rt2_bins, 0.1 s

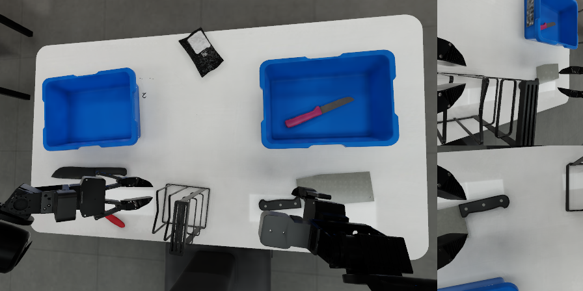R 335 -281 126, 4 22 -97, 99 -11 2, 47. L 358 76 154, -1 -73 -68, -100 1 0, 24. Camera 450 -200 702, 4 18 -98, 1 -98 -18

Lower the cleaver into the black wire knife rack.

0 127 128 122 118 128 138 131 128 126 128 128 127 125 190
